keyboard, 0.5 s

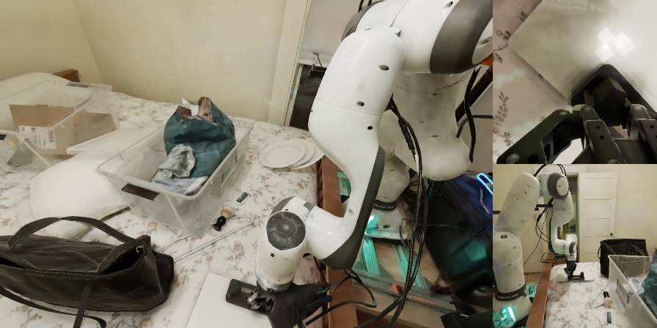R 104 646 187, 4 100 -2, -86 2 -51, 26. Camera 692, 5 64 77, 100 -7 0

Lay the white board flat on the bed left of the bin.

> z29
